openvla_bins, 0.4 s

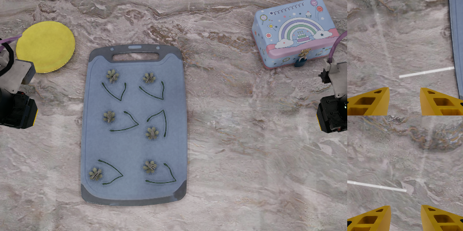R 330 9 800, 4 25 97, 98 -20 2, 30. L -314 0 804, 5 23 97, 98 19 -10, 30. Camera 871, -2 -36 -93

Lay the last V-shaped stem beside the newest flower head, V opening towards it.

128 127 128 127 128 128 83 128 128 128 128 128 128 81
